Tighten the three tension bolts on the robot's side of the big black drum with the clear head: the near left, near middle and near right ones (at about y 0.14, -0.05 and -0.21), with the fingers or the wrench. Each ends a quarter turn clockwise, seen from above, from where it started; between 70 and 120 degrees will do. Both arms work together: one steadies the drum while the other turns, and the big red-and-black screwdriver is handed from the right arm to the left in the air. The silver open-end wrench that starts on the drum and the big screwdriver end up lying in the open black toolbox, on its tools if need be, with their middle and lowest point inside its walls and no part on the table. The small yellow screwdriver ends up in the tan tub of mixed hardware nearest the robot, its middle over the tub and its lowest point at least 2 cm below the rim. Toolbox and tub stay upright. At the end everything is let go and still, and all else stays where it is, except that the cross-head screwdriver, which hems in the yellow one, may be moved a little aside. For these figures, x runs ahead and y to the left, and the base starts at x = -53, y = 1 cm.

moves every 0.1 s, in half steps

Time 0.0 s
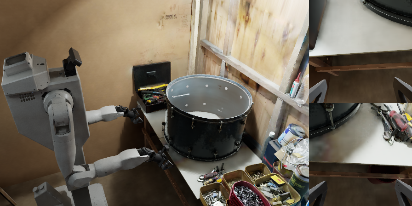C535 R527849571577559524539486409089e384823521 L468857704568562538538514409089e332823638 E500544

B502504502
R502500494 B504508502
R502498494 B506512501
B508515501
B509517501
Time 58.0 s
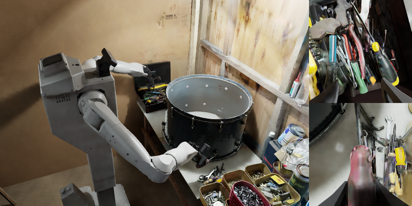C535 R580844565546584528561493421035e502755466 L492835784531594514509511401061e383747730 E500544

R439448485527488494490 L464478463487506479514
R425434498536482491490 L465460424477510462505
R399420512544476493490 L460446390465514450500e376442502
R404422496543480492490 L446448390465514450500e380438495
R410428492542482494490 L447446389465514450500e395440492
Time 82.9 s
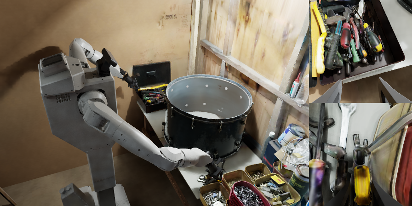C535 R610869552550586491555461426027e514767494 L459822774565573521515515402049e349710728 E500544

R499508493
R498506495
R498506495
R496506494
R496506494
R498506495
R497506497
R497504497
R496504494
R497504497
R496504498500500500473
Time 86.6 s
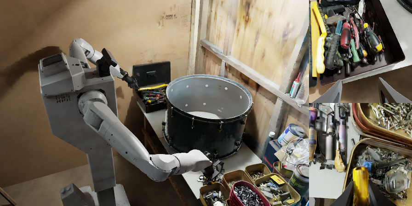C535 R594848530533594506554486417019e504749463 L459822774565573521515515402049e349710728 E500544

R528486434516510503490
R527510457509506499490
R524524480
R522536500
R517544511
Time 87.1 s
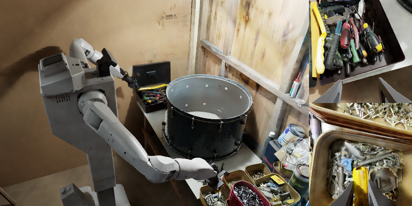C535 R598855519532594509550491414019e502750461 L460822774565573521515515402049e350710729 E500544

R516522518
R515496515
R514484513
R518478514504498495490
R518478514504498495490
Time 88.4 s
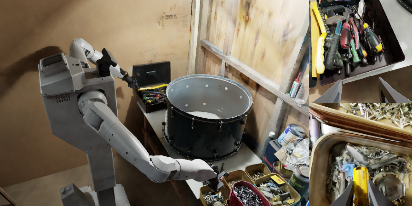C535 R599858521533594510550491414019e503752464 L460822774565573521515515402049e350710729 E500544

R501514503
R502518501
R502518505
R500516504
R498518504
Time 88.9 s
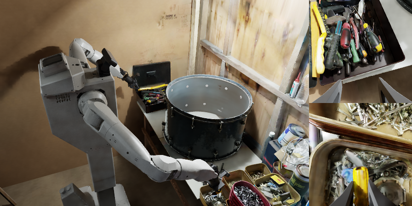C535 R601859521534593510550491414019e504753466 L460822774565573521515515402049e350710729 E500544

R499520502
R500518500
R497518501
R497520501
R499518502
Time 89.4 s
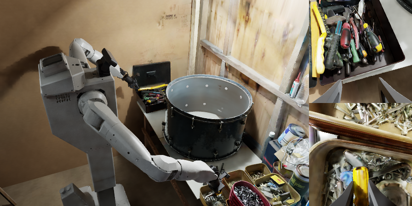C535 R602862521534593510550491414019e504755467 L460822774565573521515515402049e350710729 E500544

R497520501e497518507
R497520501e495518507
R492524499
R492524499
R497520501
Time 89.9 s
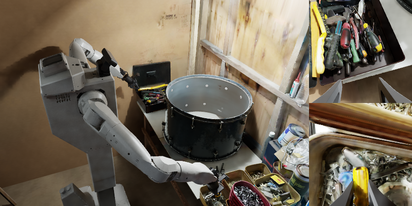C535 R601866521533594510550491414019e504757468 L460822774565573521515515402049e350710729 E500544

R499518502
R497518501
R500500500
R500500500
hold
R498504499
R498504499500500500524
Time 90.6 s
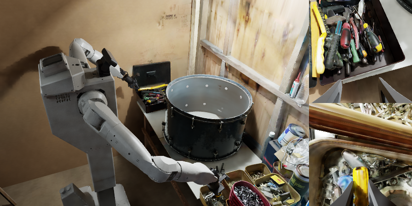C535 R602867522534593510550491414020e504758469 L460822774565573521515515402049e350710729 E500544

R498504499500500500524
R496502498500500500520
hold
hold
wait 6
R500480500
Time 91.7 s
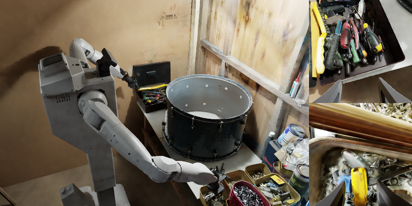C535 R602867522534593511550491414041e504758469 L460822774565573521515515402049e350710729 E500544

R497458501
R495446496
R500438489
R494428489
R478428491
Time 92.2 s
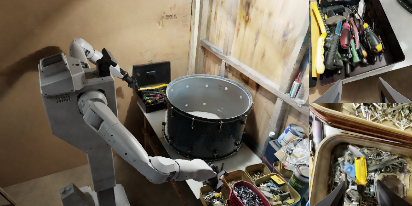C535 R598855522534594510551491414041e501752462 L460822774565573521515515402049e350710729 E500544

R457424488
R446422484
R438416482
R439412481
R451428483
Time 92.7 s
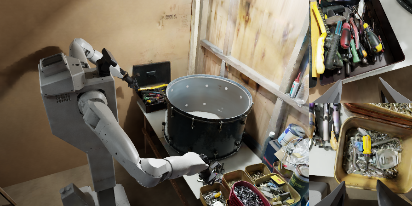C535 R584836520534594511551491414041e492742449 L460822774565573521515515402049e350710729 E500544

R462446486
R481472488
R493490497
hold
hold
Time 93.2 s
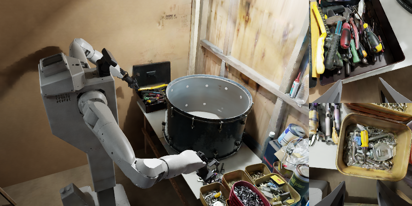C535 R581831518534593510550491414041e489738445 L460822774565573521515515402049e350710729 E500544

hold
hold
hold
hold
hold
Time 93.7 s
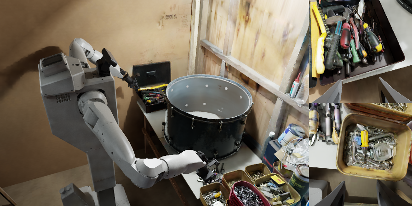C535 R581831518534593510550491414041e489738445 L460822774565573521515515402049e350710729 E500544

hold
hold
hold
hold
hold
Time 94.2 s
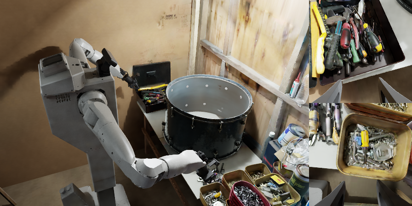C535 R581831518534593510550491414041e489738445 L460822774565573521515515402049e350710729 E500544

done
